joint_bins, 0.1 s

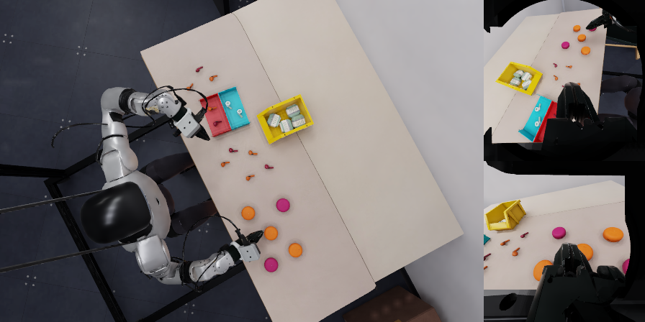R joints 6 -22 -28 -35 41 51 9, 284 -229 87, 90 14 -41, 6 -98 -20, 0. L joints -27 78 12 -33 -53 54 -53, 252 114 201, 38 -73 -57, -92 -34 -17, 0. Camera 290 -60 1077, 3 8 -100, 92 -40 0

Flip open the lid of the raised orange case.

128 128 128 128 128 128 128 0 128 128 128 128 128 128 128 0
